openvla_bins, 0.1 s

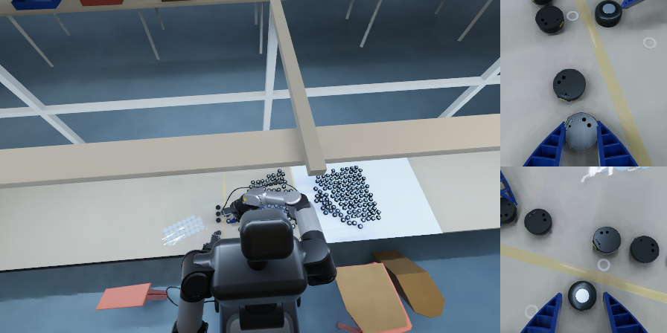R -123 319 1406, -52 59 62, -37 -81 46, 36. L -189 442 1367, 14 -23 96, 98 16 -10, 25. Camera 1420, -1 -49 -87

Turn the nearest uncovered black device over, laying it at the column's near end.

128 128 128 128 128 128 92 128 128 128 128 128 128 44
